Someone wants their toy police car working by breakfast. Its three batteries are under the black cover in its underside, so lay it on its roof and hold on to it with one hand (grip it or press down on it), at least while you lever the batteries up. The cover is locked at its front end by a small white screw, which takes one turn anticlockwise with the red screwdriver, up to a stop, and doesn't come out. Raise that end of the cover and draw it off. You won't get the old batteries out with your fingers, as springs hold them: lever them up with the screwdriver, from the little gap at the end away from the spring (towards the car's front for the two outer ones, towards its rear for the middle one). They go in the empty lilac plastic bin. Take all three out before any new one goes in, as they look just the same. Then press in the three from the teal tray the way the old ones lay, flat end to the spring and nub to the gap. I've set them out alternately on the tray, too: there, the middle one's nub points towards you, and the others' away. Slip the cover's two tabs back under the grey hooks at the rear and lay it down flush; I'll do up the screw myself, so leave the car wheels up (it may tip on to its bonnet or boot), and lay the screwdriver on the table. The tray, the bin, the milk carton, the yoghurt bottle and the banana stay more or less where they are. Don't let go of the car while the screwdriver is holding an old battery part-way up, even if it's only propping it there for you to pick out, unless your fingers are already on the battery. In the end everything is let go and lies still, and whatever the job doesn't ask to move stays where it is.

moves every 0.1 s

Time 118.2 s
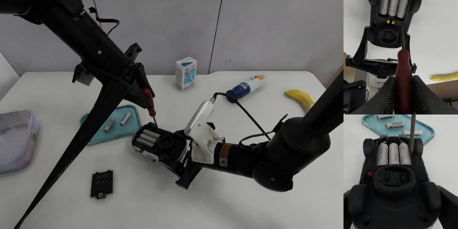C549 R499601312425549545547492588080 L488569320557582494521493598019

L498505496
L498504497
L498504497
L497504498
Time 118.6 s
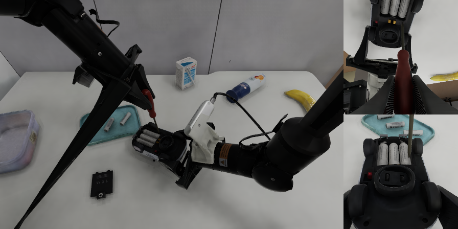C549 R499601312425549545547492588080 L488569320557582493521494598019

L498503498
L498502498
L499502498
L500501498
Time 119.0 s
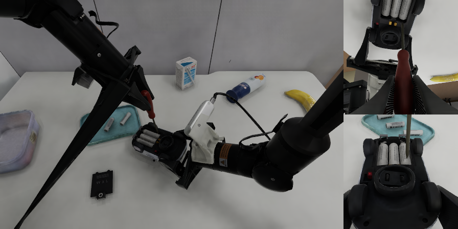C549 R499601312425549545547492588080 L487570320557582493520494598019

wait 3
L499501499
L499503500500501499490
L499505500
L499505501500501498490
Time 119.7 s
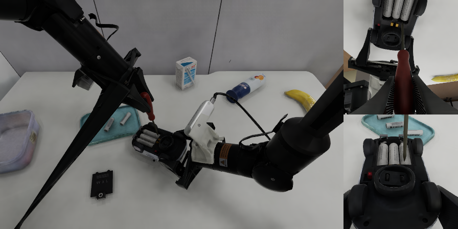C549 R499601312425549545547492588080 L487571319557582492521495598019

L498505501
L498505501500501498490
L499503502
L500502502
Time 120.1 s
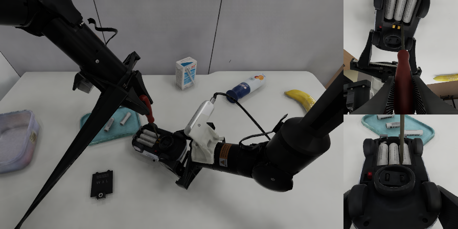C549 R499601312425549545547492588080 L486572319559580490522495597019

hold
hold
hold
hold
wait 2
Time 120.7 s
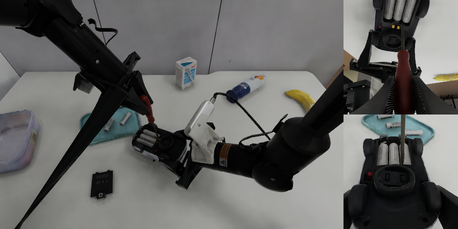C549 R499601312425549545547492588080 L486572319559580491522495597019

hold
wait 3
L503499498
L506499496
L506499496
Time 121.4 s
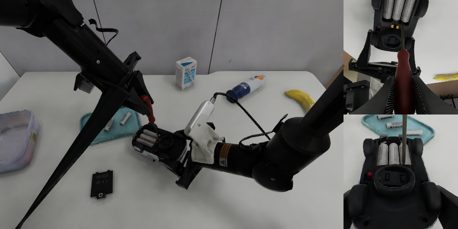C549 R499601312425549545547492588080 L487572319559580491522494597019

L504499497
L503501497
L502504497
L501507497
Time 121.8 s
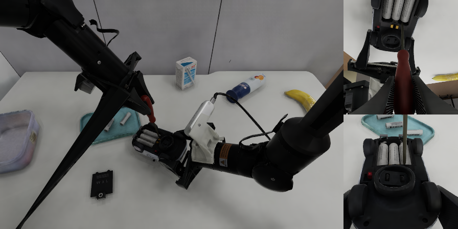C549 R499601312425549545548492588080 L487573319559580492522494597019

L501510497
L500509497
L501508497
L501506497
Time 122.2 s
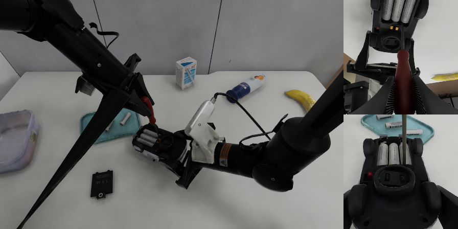C549 R499601312425549545548493588080 L487573319560580492521494597019

L501506497
L501505497
L501505497
L501505497
L501505497
L501504497
L501504497
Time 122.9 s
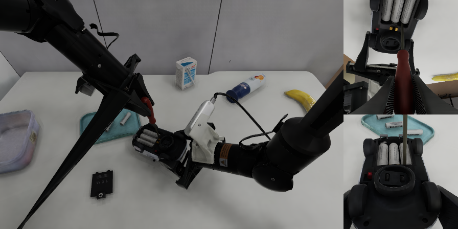C549 R499601312425549545547492588080 L487574319559580493521493598019

L501503497
L500503497
L500502497
L500502497
L500502497
L500502497
L500502498
L500502497
L500501497
L500501497
L500502497
L500501498
L500501498
L500501498
L500501498
L502499498500500502490
L503497498501500504490
L504495497503500506490
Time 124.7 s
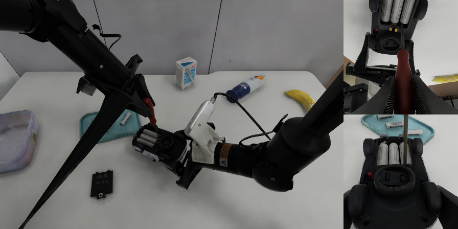C549 R499601312425549545547492588080 L488574319557582493522493597019

L505494497503499507490
L505492497503499507490
L504491498503498507490
L504489498504498507490
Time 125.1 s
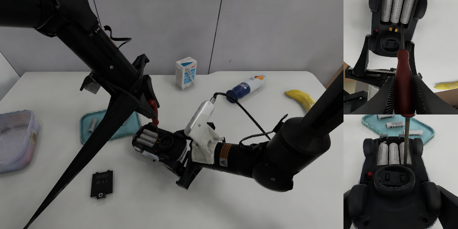C549 R499601312425549545547491588080 L490574318550586496523491597019

L503488498504498507490
L501488499503498504490
L499488501
L497489502
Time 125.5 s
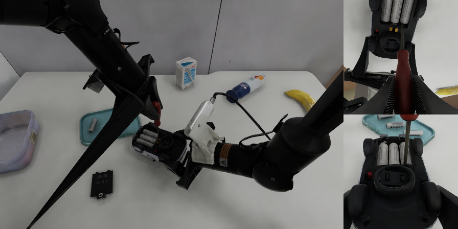C549 R499601312425549545546491588080 L491574317546589499523490597019

L497488502
L497488502
L497488502
L497489502
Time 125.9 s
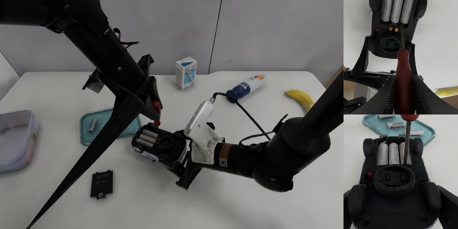C549 R499601312425549544546491588080 L491574317545589498522490597019

L497490502
L498490502
L499491503
L500494504
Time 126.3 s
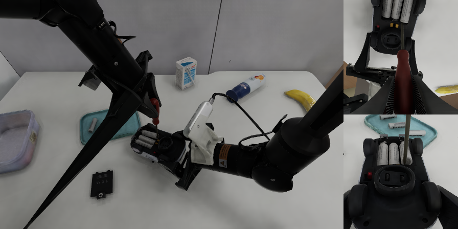C549 R498601312425549544546492588080 L491571316546589498522491597019

L500500504
L500503504
L500503503
L500503503
L500503503
L500503502
L500503502
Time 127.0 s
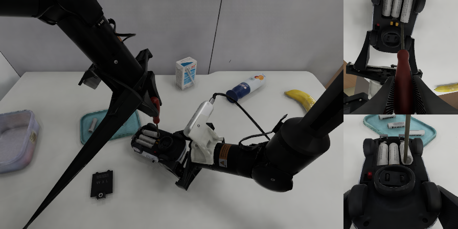C549 R499601312425549544547492588080 L491571316546589498522490597019

L500503502
L500503501
L499502500
hold
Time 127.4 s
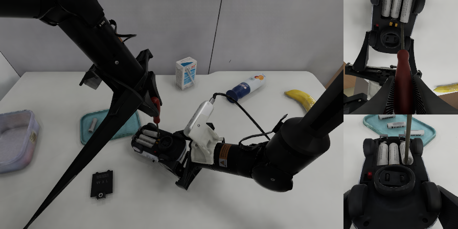C549 R499601312425549544547492588080 L491571317546589499522490597019

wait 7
L501499500
L502498500499500499490
L503497499
L503497499499501499490
L503497499
L502497499
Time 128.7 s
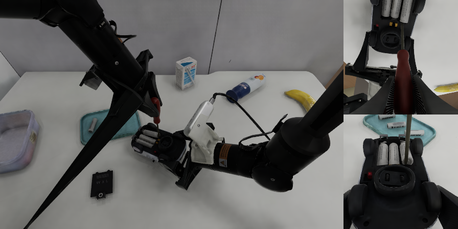C549 R499601312425549544547492588080 L491571317547588499522490597019

L502496499
L502494499
L502492499
L502492499
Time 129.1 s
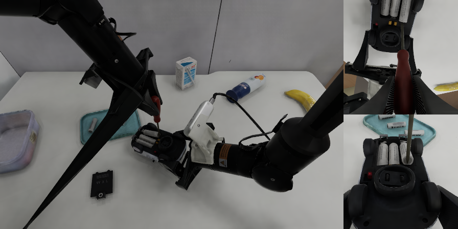C549 R499601312425549544547492588080 L491570317547588499522490597019

L502490498
L502487497
L496486495498500497490
L490485492496500495490
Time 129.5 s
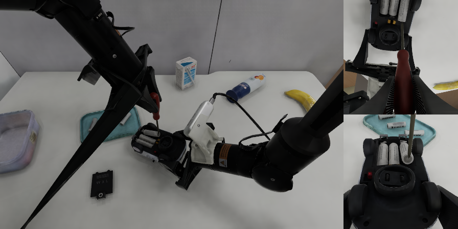C549 R499601312425549544547492588080 L491568317548588499522490597019

L481489488494501490490
L473496483492502488490
L480503483493503490490
L488506486495503493490
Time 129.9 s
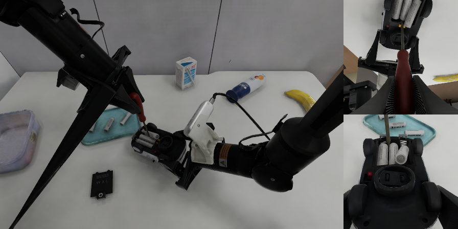C549 R499601312425549544547492588080 L482568315556582493521494598019

L499508491497502496490
L505507492499501496490
L506504495
L506501497
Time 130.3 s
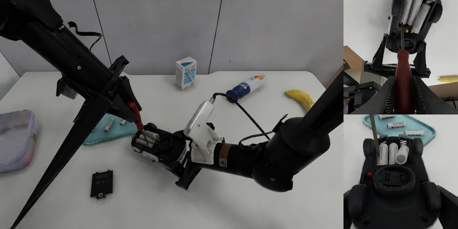C549 R499601312425549544547492588080 L481571313558581491523495597019

L506497498
L505497497
L505497497
L505497497
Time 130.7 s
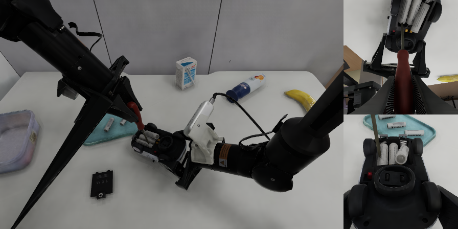C549 R499601312425549544547492588080 L482571313558581491522494597019

L504497497
L503498497
L502498498
L501498499
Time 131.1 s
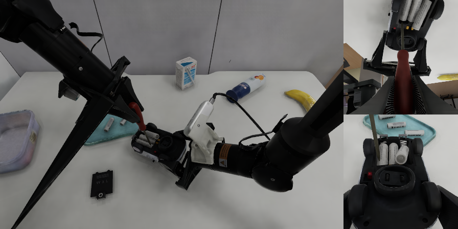C549 R499601312425549544547492588080 L482571313559580491522495597019

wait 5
L501502500
L502504500500500501490
L502506500
L502508500500499502490
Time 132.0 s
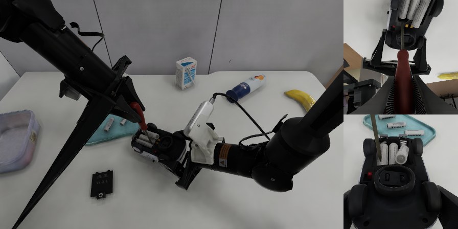C549 R499601312425549544547492588080 L483571312559580492522494597019

L500508500
L499507500
L498506500
L498505500
